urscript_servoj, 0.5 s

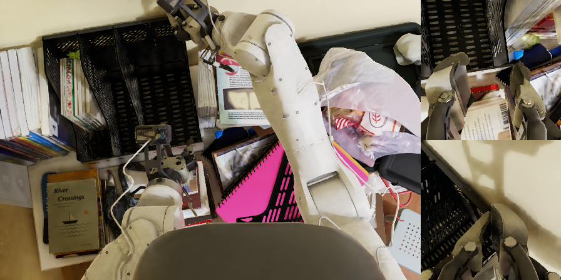R joints -34 -94 67 -61 -66 -31 47, 627 84 314, 51 74 -45, 82 -57 1, 0. L joints 93 -74 -52 -124 80 42 -49, 372 77 184, 76 -15 -63, -2 -98 21, 40. Camera 188 11 1070, 21 -1 -98, -3 -100 0
servoj([-0.5976, -1.6420, 1.1612, -1.0604, -1.1577, -0.5377, 0.8194]) # right
rq_move(255) # right
servoj([1.6233, -1.2960, -0.9084, -2.1710, 1.4003, 0.7254, -0.8556]) # left
rq_move(171) # left

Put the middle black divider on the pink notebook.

servoj([-0.5990, -1.6425, 1.1595, -1.0587, -1.1578, -0.5370, 0.8243]) # right
servoj([1.7020, -1.3249, -0.9956, -2.0786, 1.4701, 0.6743, -0.5780]) # left
